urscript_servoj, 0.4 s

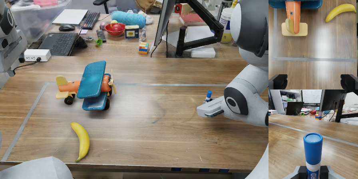R joints 3 31 -13 -130 131 129 -113, 568 -285 69, 75 43 -49, 50 -87 0, 16. L joints 29 14 -6 -114 0 127 158, 551 479 254, -1 -4 -100, -100 0 1, 77. Camera -151 19 736, 77 2 -64, 2 -100 0
servoj([0.0515, 0.5426, -0.2257, -2.2732, 2.2779, 2.2509, -1.9773]) # right
rq_move(202) # right
servoj([0.5027, 0.2461, -0.1048, -1.9823, -0.0040, 2.2128, 2.7600]) # left
rq_move(5) # left

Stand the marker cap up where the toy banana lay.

rq_move(73) # right
rq_move(0) # left
